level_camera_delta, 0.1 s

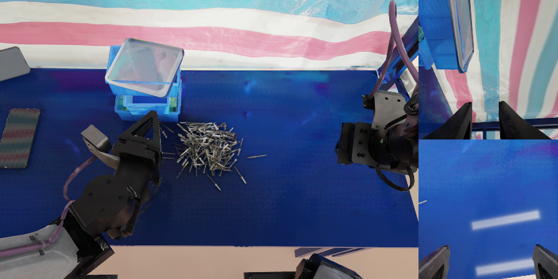R 302 523 233, 4 95 32, 99 1 -15, 68. L -71 503 272, 23 2 97, 2 -100 2, 21. Camera 690, 5 90 43, 100 -6 0

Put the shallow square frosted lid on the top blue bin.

R500500500500500500501 L499502499498499500501
